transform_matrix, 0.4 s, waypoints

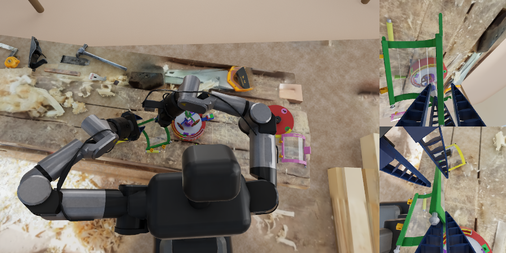R 357 156 211, -7 53 -84, 100 -2 -9, 3. L 345 223 220, 38 -33 -86, 91 27 30, 32. Camera -14 33 1271, 30 -2 -95, -5 -100 1
right matrix: 0.067 0.995 -0.067 0.357 0.845 -0.021 0.534 0.156 0.530 -0.093 -0.843 0.211; gripper: 0.003
left matrix: -0.137 0.915 0.381 0.345 0.905 0.271 -0.327 0.223 -0.403 0.300 -0.865 0.220; gripper: 0.032

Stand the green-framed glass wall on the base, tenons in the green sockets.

right matrix: 0.067 0.995 -0.067 0.358 0.846 -0.021 0.533 0.156 0.530 -0.093 -0.843 0.211; gripper: 0.000
left matrix: -0.145 0.915 0.377 0.333 0.908 0.274 -0.318 0.236 -0.394 0.296 -0.870 0.245
